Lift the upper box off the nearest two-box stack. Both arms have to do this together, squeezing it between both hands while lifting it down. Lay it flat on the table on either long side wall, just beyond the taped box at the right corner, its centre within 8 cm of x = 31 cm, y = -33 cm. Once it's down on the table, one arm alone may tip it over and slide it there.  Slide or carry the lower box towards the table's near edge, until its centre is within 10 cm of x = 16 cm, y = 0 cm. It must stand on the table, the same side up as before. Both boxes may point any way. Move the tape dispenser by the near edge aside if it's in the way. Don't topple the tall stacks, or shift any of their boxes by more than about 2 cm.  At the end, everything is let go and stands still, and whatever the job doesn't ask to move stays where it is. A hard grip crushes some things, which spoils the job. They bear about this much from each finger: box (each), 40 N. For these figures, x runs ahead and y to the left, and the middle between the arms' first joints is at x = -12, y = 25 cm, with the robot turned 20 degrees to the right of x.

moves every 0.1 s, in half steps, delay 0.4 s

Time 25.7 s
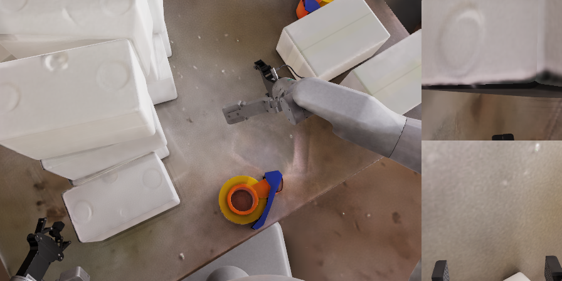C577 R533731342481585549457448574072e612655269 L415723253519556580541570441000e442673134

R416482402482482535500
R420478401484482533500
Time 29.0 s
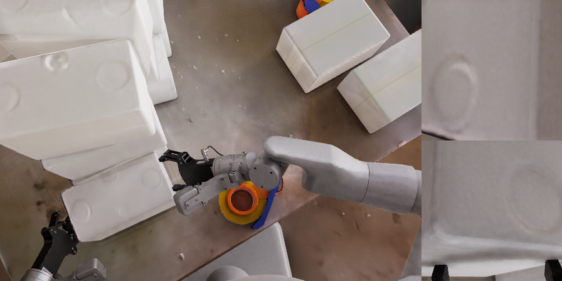C577 R474724281419558502464447577072e606677261 L421724257518557580540570441000e444674134

R490454467497488514500 L530468498509520493500
R486462473499492510500 L526478504506516494500
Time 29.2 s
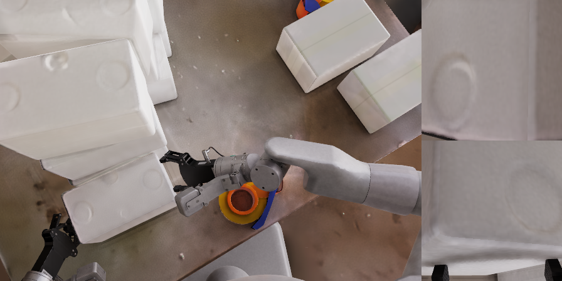C577 R475723280419558502464448577072e607677261 L423723255521556580539570441000e444673133

R484468473499494508500e496508496 L522486505504510496500
R484472475499494508500 L522488507504506496500
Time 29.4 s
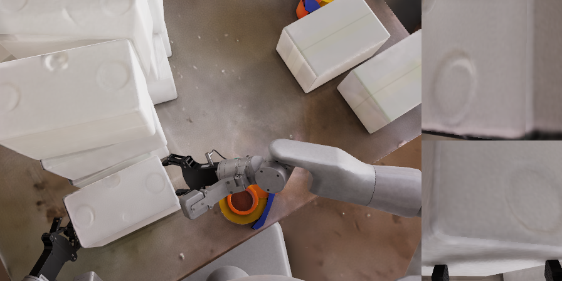C577 R476722278418557500464448578072e609677260 L424721254525554580539571441000e444672132

R483474477499494508500 L524488508504506498500
R481474477499492508500 L522488507504506498500
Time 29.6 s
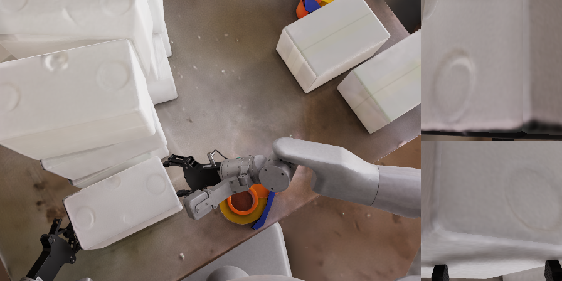C577 R477720277416555498464448578072e610676259 L425719253531552580537571440000e441670132

R481474477499492508500 L522488507504506496500
R483476477499494508500 L524486508504506496500
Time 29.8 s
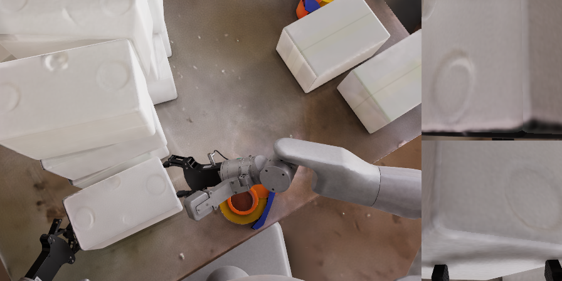C577 R477720277416555498464448578072e610676259 L425719253531552580537571440000e441670132

R483476479499494508500 L524486508504506496500
R483476479499494508500 L524486508504506498500
